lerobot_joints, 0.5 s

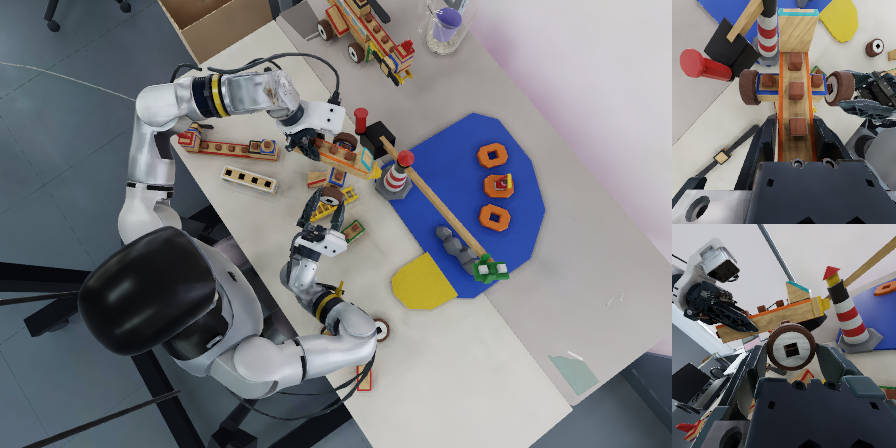R joints -63 -35 111 -16 59 -66 -63, 286 25 150, 87 49 4, 42 -70 -58, 52. L joints -109 62 -86 14 -78 66 -43, 328 105 186, 17 -44 -88, -78 -61 15, 31. Camera 177 -135 900, 11 15 -98, 78 -63 0
{"right_j1.pos": -62.9, "right_j2.pos": -35.3, "right_j3.pos": 111.0, "right_j4.pos": -16.3, "right_j5.pos": 58.9, "right_j6.pos": -66.3, "right_j7.pos": -63.0, "right_grip.pos": 63, "left_j1.pos": -109.0, "left_j2.pos": 62.4, "left_j3.pos": -85.8, "left_j4.pos": 13.9, "left_j5.pos": -78.4, "left_j6.pos": 65.7, "left_j7.pos": -43.5, "left_grip.pos": 38}

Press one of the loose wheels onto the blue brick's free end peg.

{"right_j1.pos": -63.3, "right_j2.pos": -34.4, "right_j3.pos": 111.0, "right_j4.pos": -14.9, "right_j5.pos": 60.3, "right_j6.pos": -66.4, "right_j7.pos": -62.0, "right_grip.pos": 22, "left_j1.pos": -109.0, "left_j2.pos": 62.4, "left_j3.pos": -85.9, "left_j4.pos": 13.9, "left_j5.pos": -78.4, "left_j6.pos": 65.7, "left_j7.pos": -43.5, "left_grip.pos": 0}
